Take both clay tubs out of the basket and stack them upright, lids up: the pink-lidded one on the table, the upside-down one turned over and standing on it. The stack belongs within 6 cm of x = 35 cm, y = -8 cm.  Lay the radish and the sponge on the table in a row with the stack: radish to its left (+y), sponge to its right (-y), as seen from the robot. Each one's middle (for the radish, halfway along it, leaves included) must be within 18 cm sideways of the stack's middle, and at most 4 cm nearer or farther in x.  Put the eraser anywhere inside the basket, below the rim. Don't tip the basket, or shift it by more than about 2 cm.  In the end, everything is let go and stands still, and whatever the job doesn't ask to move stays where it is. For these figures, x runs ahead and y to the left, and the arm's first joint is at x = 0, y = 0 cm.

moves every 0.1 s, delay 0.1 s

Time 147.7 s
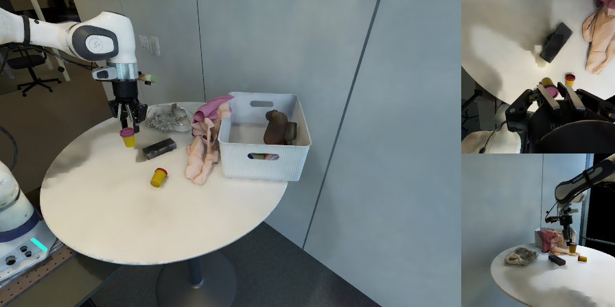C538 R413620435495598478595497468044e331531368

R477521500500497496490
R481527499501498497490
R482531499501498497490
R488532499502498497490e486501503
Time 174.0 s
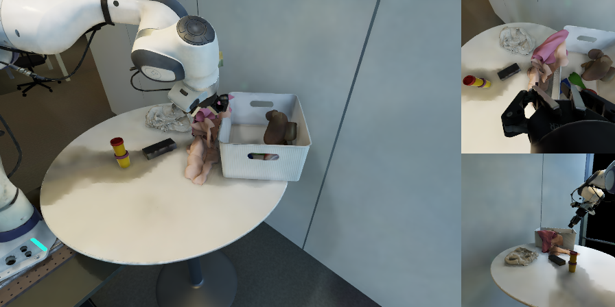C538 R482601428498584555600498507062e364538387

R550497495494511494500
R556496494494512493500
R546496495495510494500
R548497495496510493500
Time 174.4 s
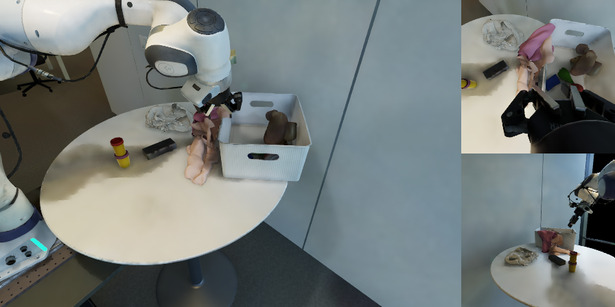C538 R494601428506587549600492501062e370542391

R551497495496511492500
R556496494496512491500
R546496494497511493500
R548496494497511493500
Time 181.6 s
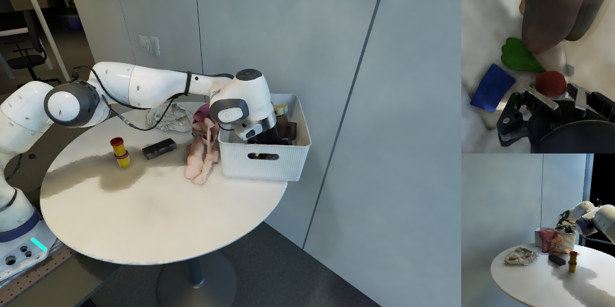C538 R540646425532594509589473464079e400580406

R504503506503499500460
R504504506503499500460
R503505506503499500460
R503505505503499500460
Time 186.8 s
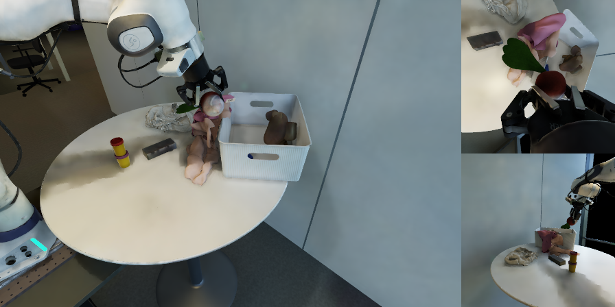C538 R485590424529592526590464526063e349533379

R434511505498486502490
R434512506498485502490
R435513507498485502490
R449511502499489501490
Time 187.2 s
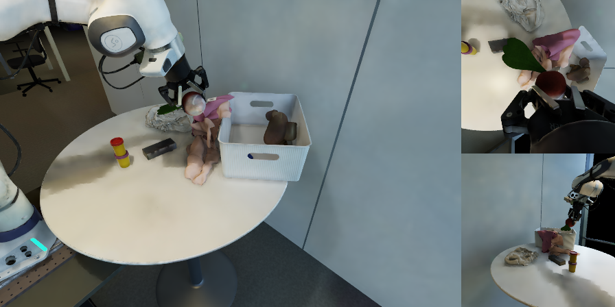C538 R471592429525593528587466537063e341531373

R450512503499489502490
R449514505499488502490
R445516509498487502490
R454513506498489501490
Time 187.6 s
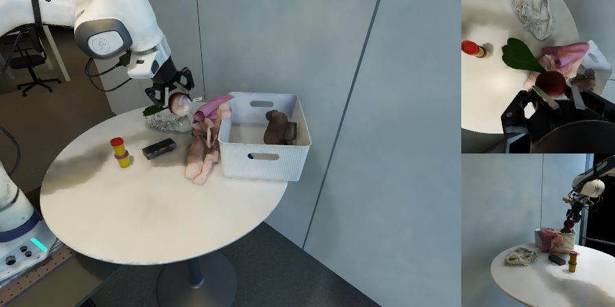C538 R459594433521593530583467545063e335531368

R453513506498489501490
R452513507499488501490
R448515509499487501490
R456513505499489501490
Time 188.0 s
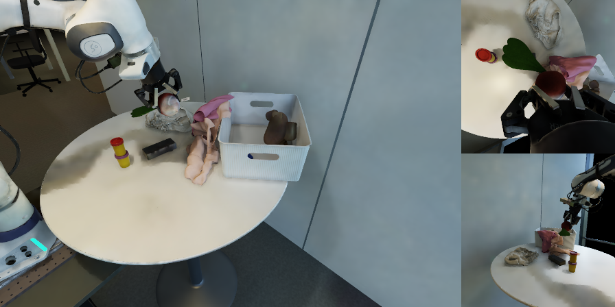C538 R449597438517594531579469553063e330531364

R455513505499489501490
R453513506499488501490
R449515509498487501490
R457512505498489501490
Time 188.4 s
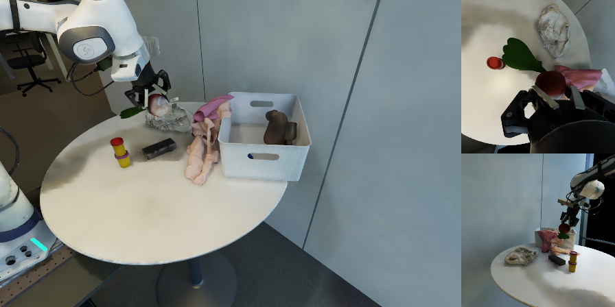C538 R438600443512594532574470560063e327532361

R456513505499489501490
R454514505499488501490
R449515508499487501490
R457512505499489501490
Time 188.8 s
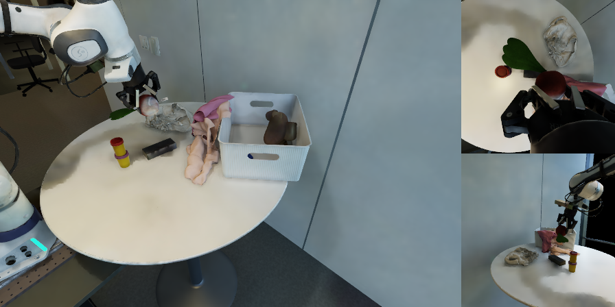C538 R428603448509594532569471567063e324533358

R456512506499489501490
R455513507500488502490
R450515509500487502490
R458512506500489502490
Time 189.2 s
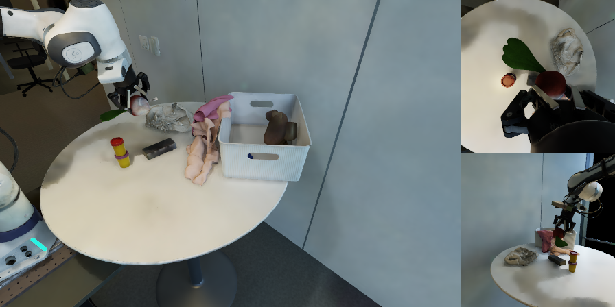C538 R418606453505595531562473573063e322534356

R456512507500489502490
R454512509501488503490
R449513511501487503490
R458511507501489503490
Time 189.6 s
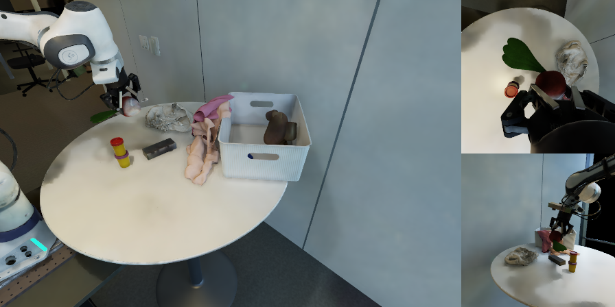C538 R407609458501595531555474579063e321534354

R458513506501489502490
R456515507501488502490
R453517509501487502490
R455526505502486502490
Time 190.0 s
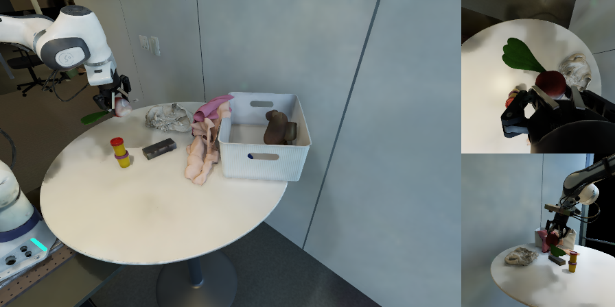C538 R397612462496595530548476584063e321535352

R460534500502485502490
R467535495503486502490
R474540490503487502490
R479543487504488502490
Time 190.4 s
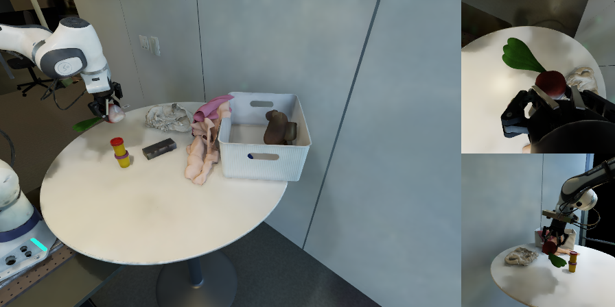C538 R387621464491596528537477590063e322535351

R482545485504489503490
R485536487504491503490
R488533491504494502490
R490530495503496501490
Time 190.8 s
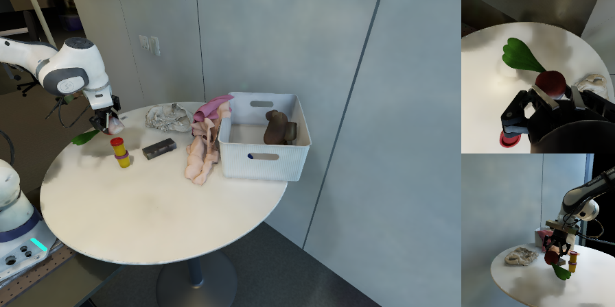C538 R384632461488595529530476592063e324535351

R491529496502496501490
R492527497502497502490
R493524498502497502490
R494520498502497502490
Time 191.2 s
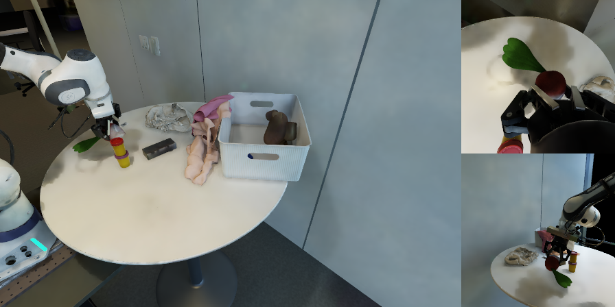C538 R383639461487595530529475592063e325535352

R494517498502497501490
R494516498502497501490
R494515498502498501490
R493515498501498502490
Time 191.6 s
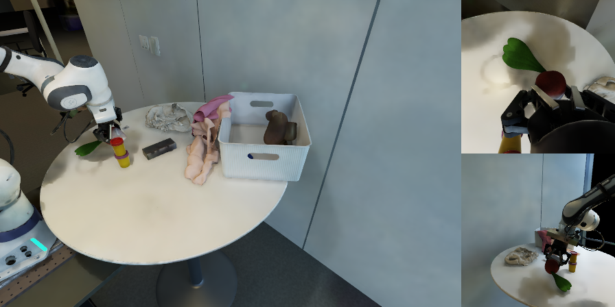C538 R383643461487595530528475592063e326534353

R493514497501498502490
R493511498501497502490
R494508498502497501490
R494506498502497501490
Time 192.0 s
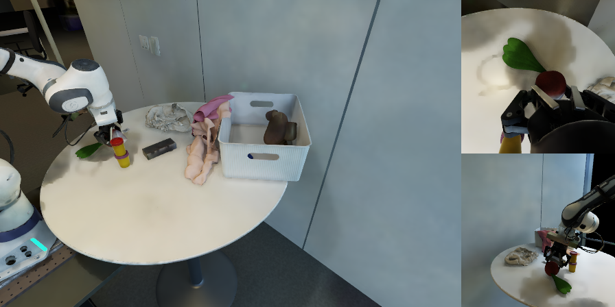C538 R383646461487595529529475593063e327533355

R494505498502498501490
R493505497502498501490
R493505497502498502490
R493505497502498502490
R493504497502498502490
R493504497501497501490
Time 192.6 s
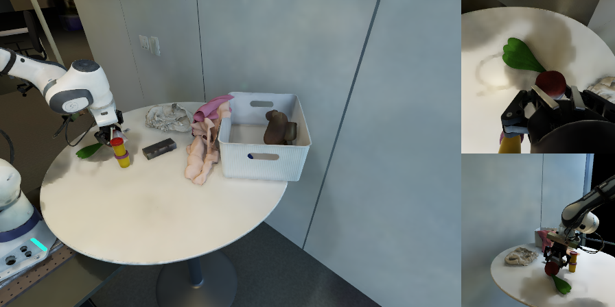C538 R383646461487595530529475592063e328533355

R492504498501497501490e500501497
R492504498501497501490
R493504498501498501490
R493505497
R494505497
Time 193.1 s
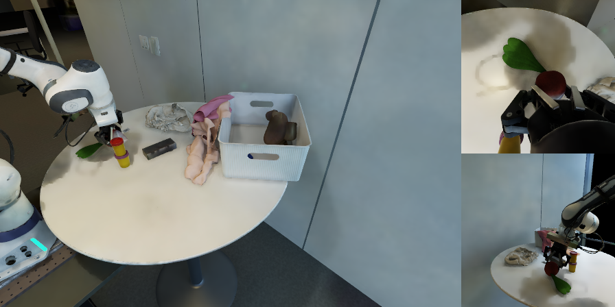C538 R383646461487594530529475592063e328533355

R494505496
R494505496
R494505496
R494505496
R494505496
R495504497
R496502498
R498500499
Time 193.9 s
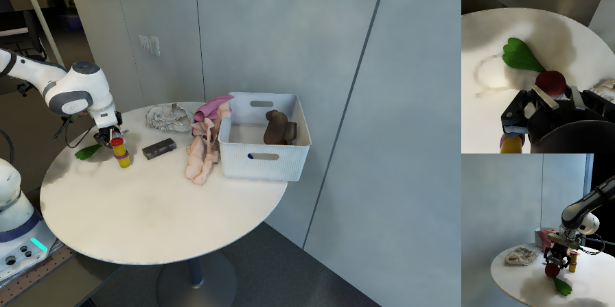C538 R382647460486594530528475593063e328533355

R498499500
R498499500
R498499500
R498499500501499500524
R498499500501499500524
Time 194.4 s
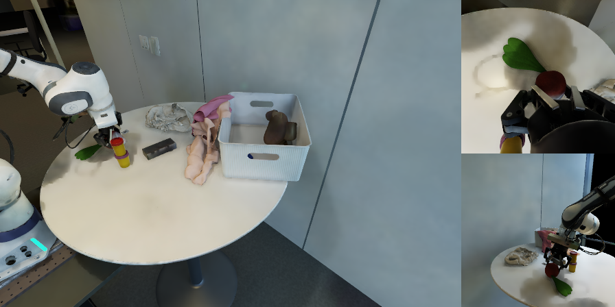C538 R382647460486594530527475593063e328533355

R498499500501499500524
R498499500501500500517
R498499500501500501508
R498499499
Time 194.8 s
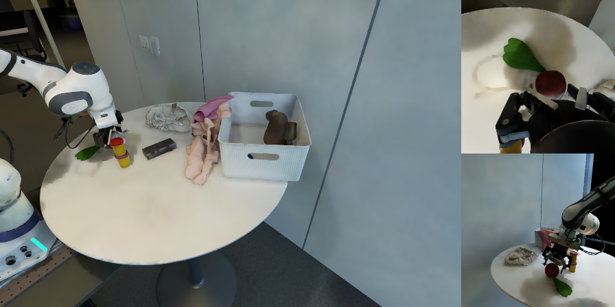C538 R382647460486594530527475593087e328533355

R498499499
R499499499
R499499499
R499499499
R499499499
R499499499
R499475499
R498452499
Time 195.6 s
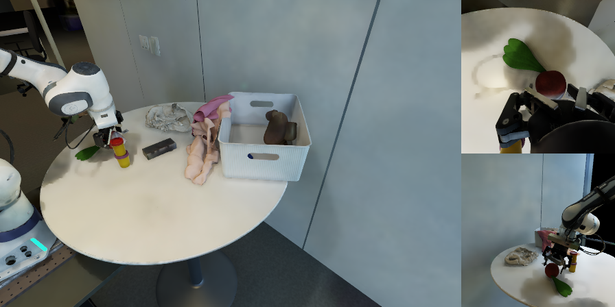C538 R382647460485594530527474593087e327534354

R501432501500502501500
R505421501498505500500
R516422503495512501500
R525428506493518502500
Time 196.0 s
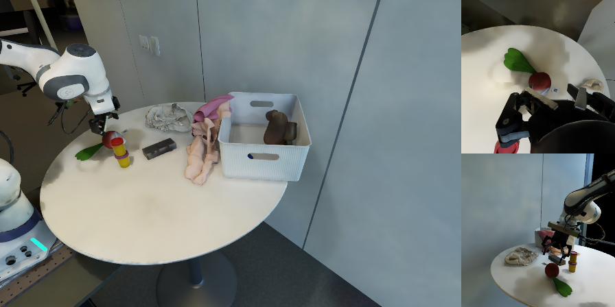C538 R382630463484593534528472592087e324535349

R537441504491523503500
R546452501490526504500
R551470494489525504500
R553483489489524504500
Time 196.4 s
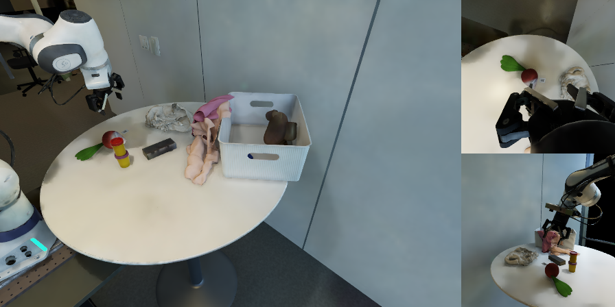C538 R391611464488593536547474584087e322536349

R550492486489521504500
R550496482490520504500
R550497480491520504500
R551497478492520504500
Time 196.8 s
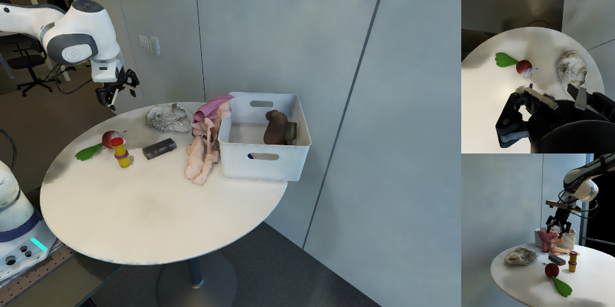C538 R404607461491594534564479574087e324533356

R550496477492520504500
R550496477492520505500
R550496478492520505500
R550497478492520505500
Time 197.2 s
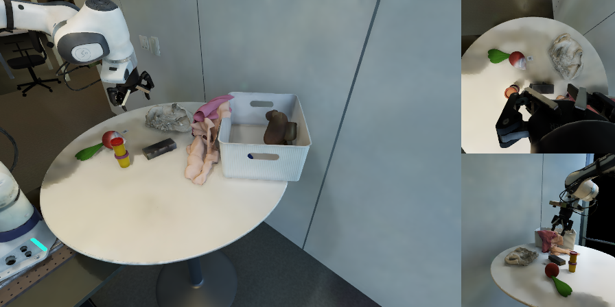C538 R418605455494594534577482562087e327532360

R550497479492520505500
R550497479492520505500
R550497479492520505500
R550497479492520505500
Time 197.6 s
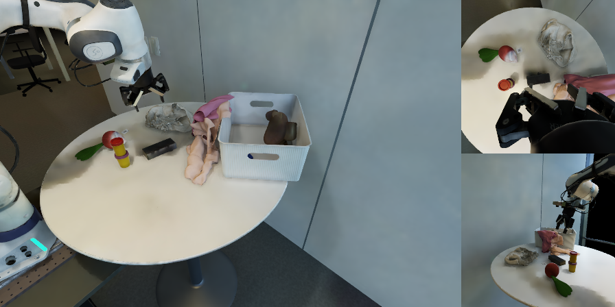C538 R432604449497594533587486547087e332531365

R550497479492520506500
R550497479492520506500
R550497480493520506500
R549497481493520506500
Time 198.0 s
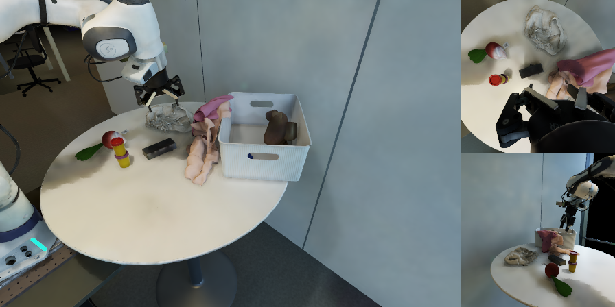C538 R446603443500595530594490531087e338531371

R549497484494520506500
R550497486495521506500
R549497488496520506500
R550498490497521505500
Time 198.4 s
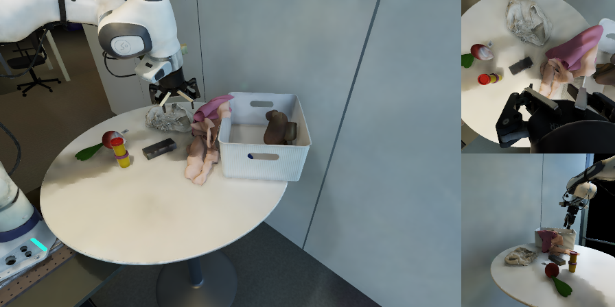C538 R460601437503596528599493514087e345532377

R551499492497521505500
R549500494497520505500
R550501497498520504500
R552502500498520504500
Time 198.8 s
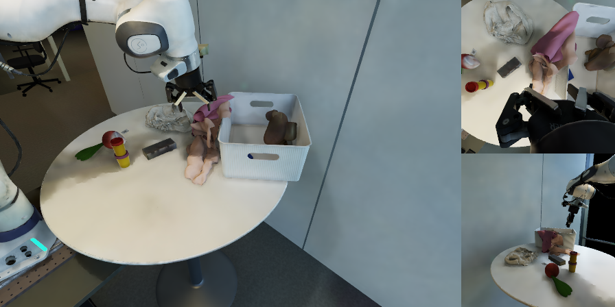C538 R474600434507596527600494495087e353534384

R550502501499520504500
R551503503499520503500
R552504505500520502500
R551504507500520502500
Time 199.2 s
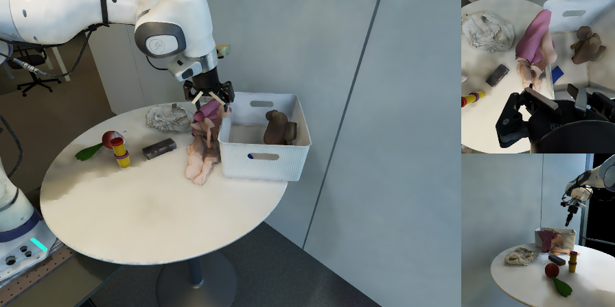C538 R488600434512595527597494478087e362538390

R553505508501520501500
R554506510501520500500
R555506510501520500500
R556510511501521500500
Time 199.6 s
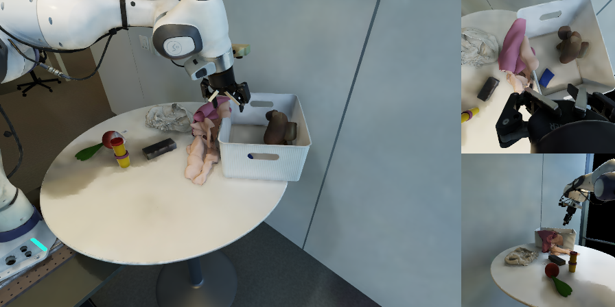C538 R501600435517595527592494461087e371544395

R557513511501523500500e546540515
R548514509501519500500
R538525509500520503488
R530535508500522506488
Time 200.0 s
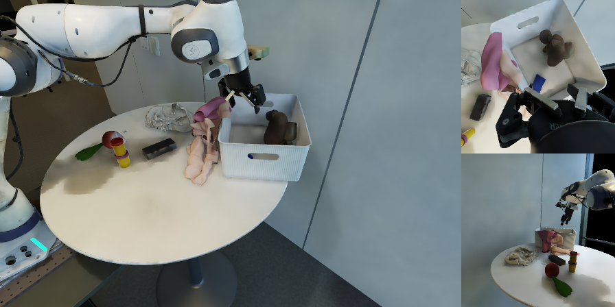C538 R514602437523594525583494445086e381552399

R519543508500522509491
R512546507500520510500
R506544505500517510500
R503531503500513508500
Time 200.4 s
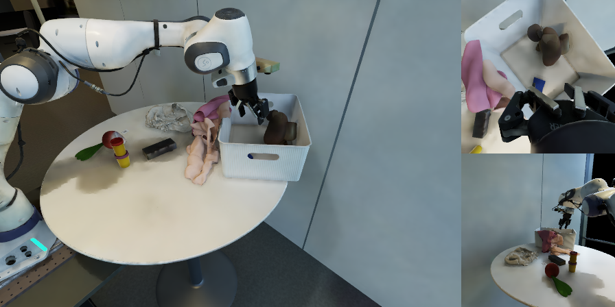C538 R519612438522595521572499430076e387559402

R501525502500511507500
R499521502500510507500
R498520501500510507500
R498520501500509507500
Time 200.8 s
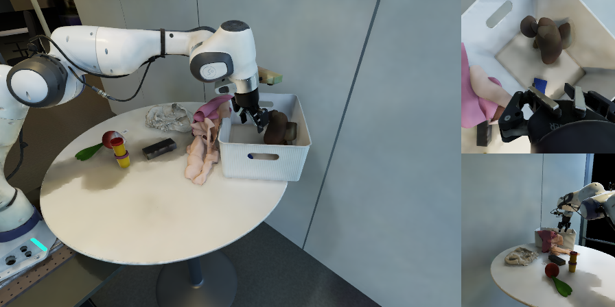C538 R520619439519596519565502424076e389562403

R498519501500508507500
R498518501500507506500
R498517501500507506500
R498516501500507506500
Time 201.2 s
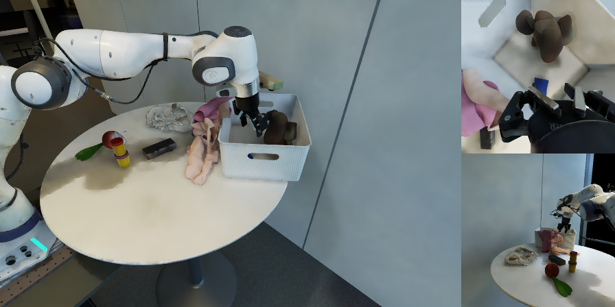C538 R519623439517597518561504421076e390563403

R498515501500507506500
R498513501500506505500
R498510500500505505500e506511505
R498508500500504504500e506510505
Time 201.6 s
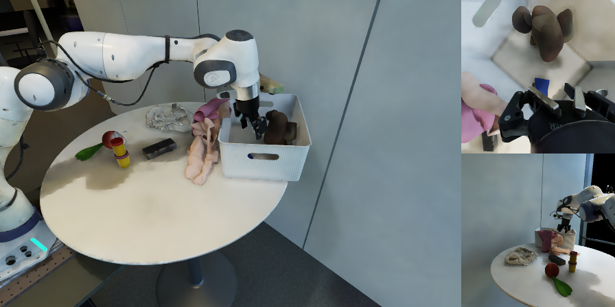C538 R519625439516597518559506419076e391564404

R498507501499503504500
R497508503498502503500
R496508504498501503500
R496508503498501503500
